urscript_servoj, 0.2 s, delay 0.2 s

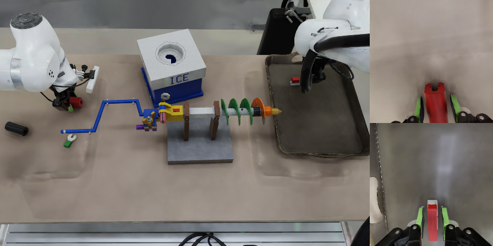R joints 3 25 -6 -103 3 129 83, 653 -435 29, 1 1 -100, -100 -8 -1, 29. L joints -24 13 17 -125 -6 139 90, 559 343 17, 3 0 -100, -100 4 -3, 43. Camera -13 -7 858, 51 -2 -86, -1 -100 2
servoj([0.0533, 0.4356, -0.1083, -1.8014, 0.0496, 2.2544, 1.4435]) # right
rq_move(169) # right
servoj([-0.4269, 0.2317, 0.3038, -2.1765, -0.1018, 2.4231, 1.5715]) # left
rq_move(126) # left

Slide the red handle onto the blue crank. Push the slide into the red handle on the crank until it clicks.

servoj([0.0519, 0.4374, -0.1082, -1.7980, 0.0563, 2.2509, 1.4391]) # right
rq_move(255) # right
rq_move(254) # left
